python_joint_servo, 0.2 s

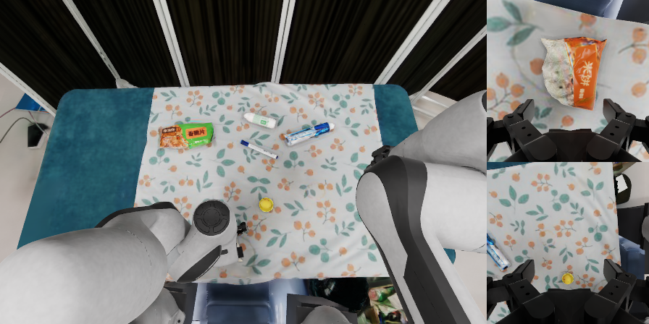R joints -1 -41 0 -152 1 112 46, 332 -256 324, 1 2 -100, -100 5 -1, 85. L joints -38 -5 1 -174 1 169 79, 234 71 52, 0 0 -100, -31 95 0, 85. Camera 154 2 881, 37 4 -93, 10 -99 0
right.servo_j([-0.015, -0.724, -0.008, -2.658, 0.011, 1.948, 0.803])
right.gripper.move(0.085)
left.servo_j([-0.669, -0.093, 0.019, -3.044, 0.014, 2.956, 1.373])
left.gripper.move(0.085)

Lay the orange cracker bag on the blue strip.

left.servo_j([-0.685, -0.020, 0.026, -3.036, -0.027, 3.015, 1.398])
